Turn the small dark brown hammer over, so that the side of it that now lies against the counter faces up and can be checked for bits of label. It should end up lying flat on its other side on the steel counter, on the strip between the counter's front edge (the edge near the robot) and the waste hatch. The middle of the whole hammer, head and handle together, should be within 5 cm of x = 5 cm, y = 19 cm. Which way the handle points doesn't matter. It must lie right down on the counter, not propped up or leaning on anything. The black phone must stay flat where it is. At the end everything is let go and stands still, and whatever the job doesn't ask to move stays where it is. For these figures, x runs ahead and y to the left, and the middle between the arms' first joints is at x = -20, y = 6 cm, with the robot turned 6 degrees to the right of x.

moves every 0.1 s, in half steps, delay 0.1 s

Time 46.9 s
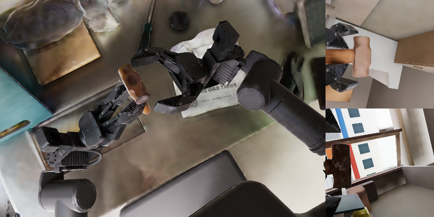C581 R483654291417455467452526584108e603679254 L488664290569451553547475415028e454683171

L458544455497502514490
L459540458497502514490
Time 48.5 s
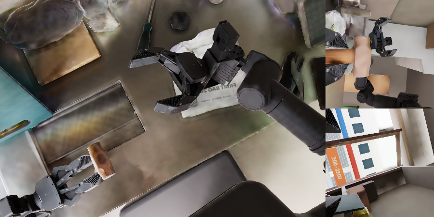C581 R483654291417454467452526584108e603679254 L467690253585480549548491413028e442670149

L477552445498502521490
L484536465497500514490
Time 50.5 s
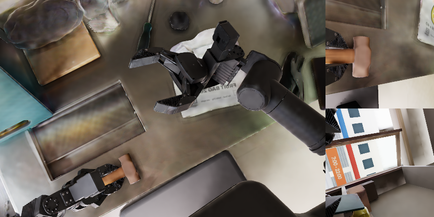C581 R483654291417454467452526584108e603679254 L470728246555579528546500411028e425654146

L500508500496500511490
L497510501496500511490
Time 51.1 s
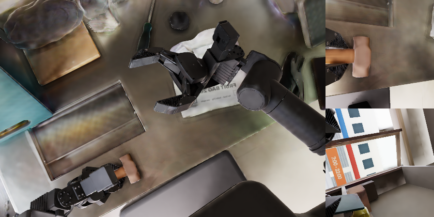C581 R483654291417454467452526584108e603679254 L471731246546586523546500411028e425657150

L495502502
L493504501
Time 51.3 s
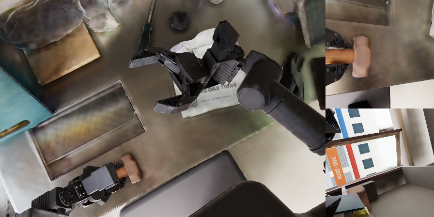C581 R483654291417454467452526584108e603679254 L471731246546586523546499411028e425657151

L494504500
L496502500
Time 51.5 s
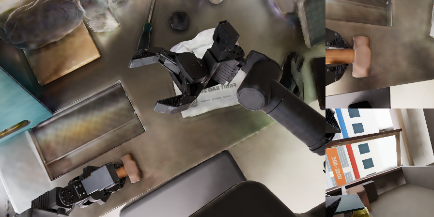C581 R483654291417454467452526584108e603679254 L471731246545586523546500411028e425657151

L496502499
hold
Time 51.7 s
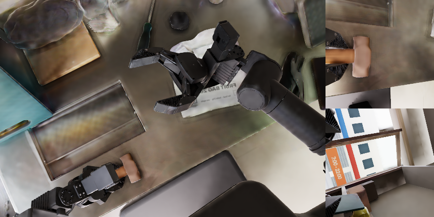C581 R483654291417454467452526584108e603679254 L470731246545586523546500411028e425657151

hold
L498500499500500500527
L498500499500500500527
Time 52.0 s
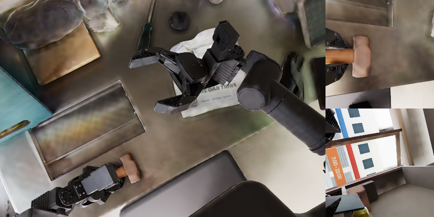C581 R483654291417454467452526584108e603679254 L470731246545586523546500411029e425657151

L498502499500500500523
L499504497500500500510
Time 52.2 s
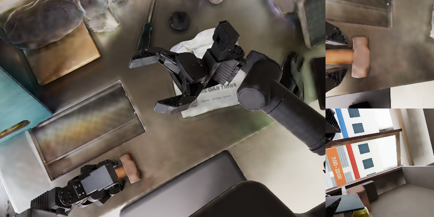C581 R483654291417454467452526584108e603679254 L470731247545586523546500411051e425657151

L499504497
hold
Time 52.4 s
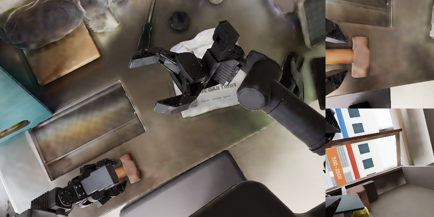C581 R483654291417454467452526584108e603679254 L470731247545586523546500411053e425657151

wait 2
L500466500
L500432500
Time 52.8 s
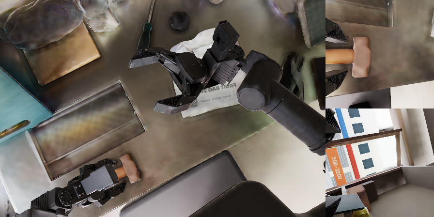C581 R483654291417454467452526584108e603679254 L470729246545586522546499411054e424656151

L500406504
L500398504
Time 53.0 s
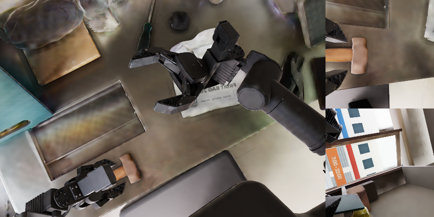C581 R483654291417454467452526584108e603679254 L470723246545586522546499411054e423655151

L499402508
L499410508
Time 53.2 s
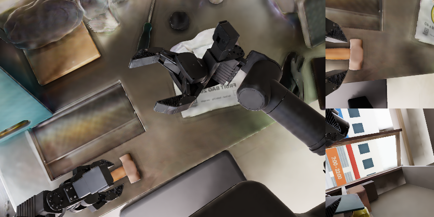C581 R483654291417454467452526584108e603679254 L470713246545586522546498411054e421653152

L498448506
L498482506
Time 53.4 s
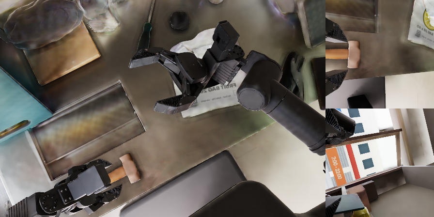C581 R483654291417454467452526584108e603679254 L470705246545586523546499411054e420652153

hold
hold
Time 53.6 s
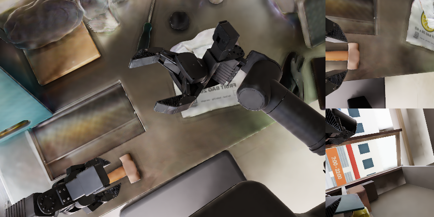C581 R483654291417454467452526584108e603679254 L470704246545586523546500411054e420651153

hold
hold
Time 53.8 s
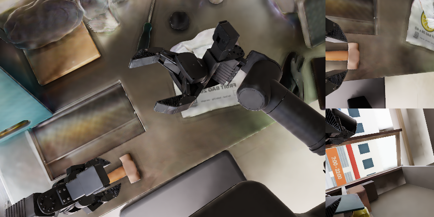C581 R483654291417454467452526584108e603679254 L470704246545586523546500411054e420651153

hold
hold
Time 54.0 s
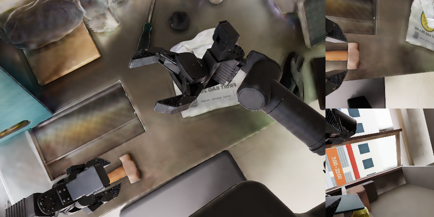C581 R483654291417454467452526584108e603679254 L470704246545586523546500411054e420651153

hold
hold
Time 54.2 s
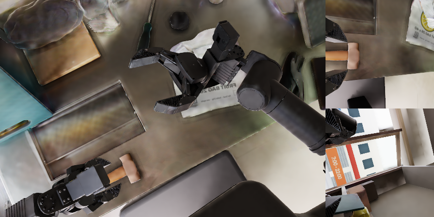C581 R483654291417454467452526584108e603679254 L470704246545586523546500411054e420651153

hold
hold
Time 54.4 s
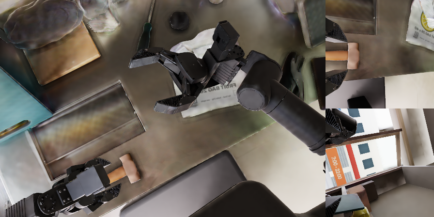C581 R483654291417454467452526584108e603679254 L470704246545586523546500411054e420651153

hold
hold
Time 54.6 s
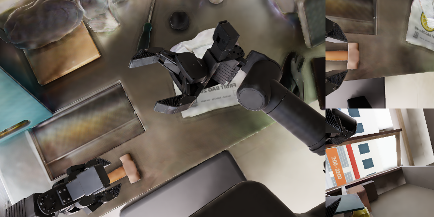C581 R483654291417454467452526584108e603679254 L470704246545586523546500411054e420651153

done
